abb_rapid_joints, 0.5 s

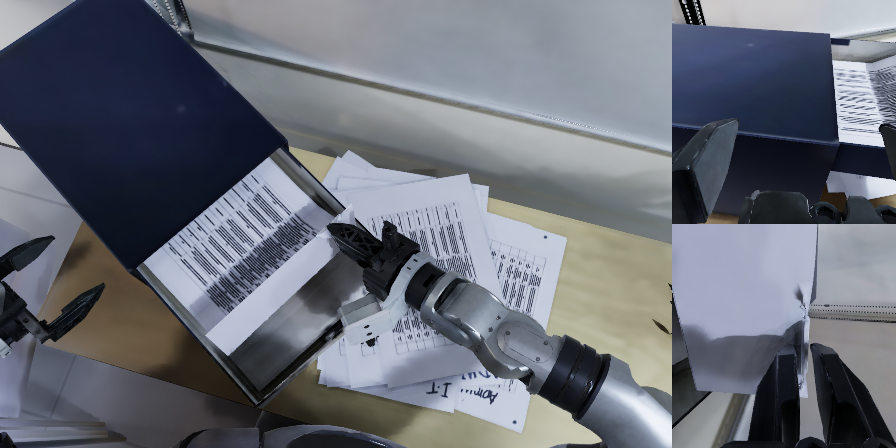R joints -129 -72 92 -33 38 8 7, 262 63 335, 42 86 -30, 18 24 95, 9. L joints 58 70 94 11 -68 32 -79, 165 352 315, 84 -47 -26, -49 -87 1, 81. Camera 73 23 957, 30 7 -95, 21 -98 0
T_ROB_R: MoveAbsJ [-128.9,-71.6,92.0,-32.5,38.0,8.3,6.7], vmax, fine, tool0;
T_ROB_R: g_MoveTo 8.8;
T_ROB_L: MoveAbsJ [58.2,70.0,93.6,11.0,-68.0,32.4,-79.0], vmax, fine, tool0;
T_ROB_L: g_MoveTo 81.1;

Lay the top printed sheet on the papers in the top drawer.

T_ROB_R: MoveAbsJ [-123.4,-62.2,92.7,-30.3,32.1,13.1,-9.5], vmax, fine, tool0;
T_ROB_R: g_MoveTo 0.0;
T_ROB_L: g_MoveTo 81.3;
